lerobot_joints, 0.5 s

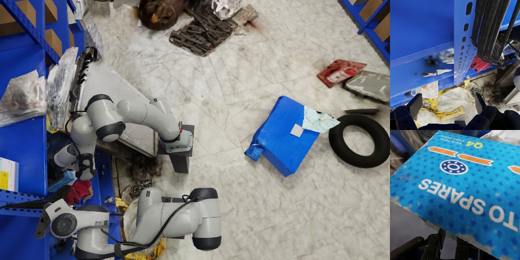R joints 31 34 -4 -122 7 209 147, 680 68 156, 74 30 -61, -61 67 -42, 22. L joints 4 -64 5 -162 1 124 7, 345 299 380, 45 -1 -89, 0 -100 2, 87. Camera -212 270 1443, 3 -39 -92, -100 -8 0
{"right_j1.pos": 30.7, "right_j2.pos": 34.0, "right_j3.pos": -3.5, "right_j4.pos": -121.8, "right_j5.pos": 7.2, "right_j6.pos": 209.2, "right_j7.pos": 147.5, "right_grip.pos": 25, "left_j1.pos": 4.5, "left_j2.pos": -63.7, "left_j3.pos": 5.3, "left_j4.pos": -162.3, "left_j5.pos": 0.8, "left_j6.pos": 124.3, "left_j7.pos": 7.2, "left_grip.pos": 100}

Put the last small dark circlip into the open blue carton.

{"right_j1.pos": 32.6, "right_j2.pos": 24.9, "right_j3.pos": -4.2, "right_j4.pos": -132.1, "right_j5.pos": 8.8, "right_j6.pos": 210.6, "right_j7.pos": 146.8, "right_grip.pos": 25, "left_j1.pos": 4.5, "left_j2.pos": -63.7, "left_j3.pos": 5.3, "left_j4.pos": -162.3, "left_j5.pos": 0.8, "left_j6.pos": 124.3, "left_j7.pos": 7.2, "left_grip.pos": 100}
